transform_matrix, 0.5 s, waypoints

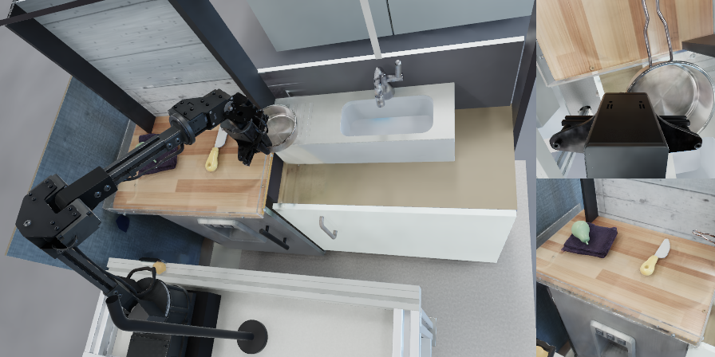R 298 -186 88, 1 -1 -100, 97 -26 2, 5. Camera -11 -501 700, 34 41 -85, 13 -91 -39
matrix: 0.256 0.967 0.014 0.298 0.967 -0.255 -0.006 -0.186 -0.002 0.015 -1.000 0.088; gripper: 0.005

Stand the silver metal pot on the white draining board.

matrix: -0.155 0.988 0.003 0.337 0.988 0.155 0.005 -0.241 0.005 0.004 -1.000 0.051; gripper: 0.000
